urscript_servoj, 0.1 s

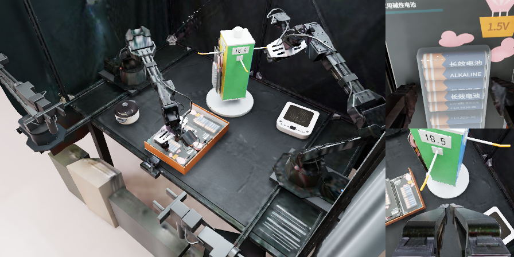R joints -27 -32 14 2 71 -1, 131 -191 355, 23 55 -80, 92 -39 -1, 0. L joints -25 40 -25 0 75 -24, -224 -3 57, 1 2 -100, -100 -1 -1, 55. Camera -758 -557 963, 53 44 -73, 64 -77 0
servoj([-0.4686, -0.5517, 0.2492, 0.0262, 1.2327, -0.0124]) # right
rq_move(255) # right
servoj([-0.4439, 0.6982, -0.4277, -0.0065, 1.3126, -0.4214]) # left
rq_move(2) # left

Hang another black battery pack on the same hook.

rq_move(86) # left
